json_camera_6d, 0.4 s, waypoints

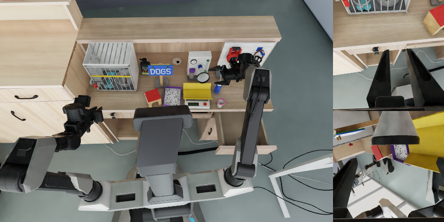R 257 -189 1011, -75 -3 66, 52 59 62, 94. L -310 -12 837, 11 -49 87, 99 6 -9, 20. Camera 997, -2 -46 -89
{"right": {"position": [0.257, -0.189, 1.011], "rotation": [0.413, -0.805, 0.427, 0.517, 0.593, 0.618], "gripper": 0.094}, "left": {"position": [-0.310, -0.012, 0.837], "rotation": [0.002, -0.871, -0.491, 0.994, 0.056, -0.094], "gripper": 0.020}}

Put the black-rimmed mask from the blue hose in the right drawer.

{"right": {"position": [0.216, -0.190, 1.044], "rotation": [0.397, -0.810, 0.431, 0.526, 0.586, 0.617], "gripper": 0.094}, "left": {"position": [-0.310, -0.012, 0.837], "rotation": [0.002, -0.871, -0.491, 0.994, 0.056, -0.095], "gripper": 0.020}}
